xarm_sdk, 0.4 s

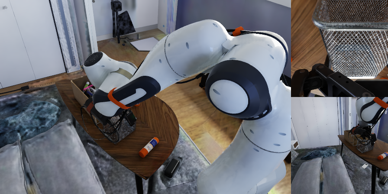R 480 71 53, 2 -31 -95, 100 8 0, 88. Camera -141 433 739, 63 -47 -62, -59 -80 1
arm.set_servo_cartesian([480.3, 70.6, 53.2, -179.9, 17.8, 94.4])
arm.set_gripper_position(850)

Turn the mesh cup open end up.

arm.set_servo_cartesian([478.2, 69.7, 52.9, -180.0, 17.8, 94.4])
